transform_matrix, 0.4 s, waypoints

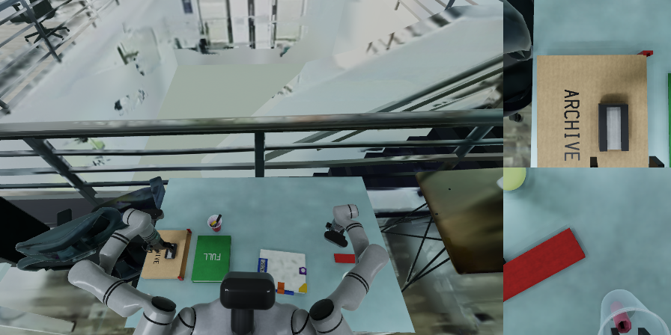R 437 -418 66, 18 -10 -98, 50 87 0, 26. L 307 394 146, 0 0 -100, 1 -100 0, 61. Camera -72 -48 1233, 62 4 -78, 2 -100 -3
right matrix: -0.850 0.497 0.176 0.437 0.487 0.868 -0.098 -0.418 -0.201 0.002 -0.980 0.066; gripper: 0.026
left matrix: 1.000 0.005 0.001 0.307 0.005 -1.000 -0.001 0.394 0.001 0.001 -1.000 0.146; gripper: 0.061

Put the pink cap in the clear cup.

right matrix: -0.852 0.494 0.176 0.437 0.485 0.870 -0.094 -0.415 -0.200 0.006 -0.980 0.095
left matrix: 1.000 0.006 0.001 0.307 0.006 -1.000 -0.001 0.394 0.001 0.001 -1.000 0.146; gripper: 0.062
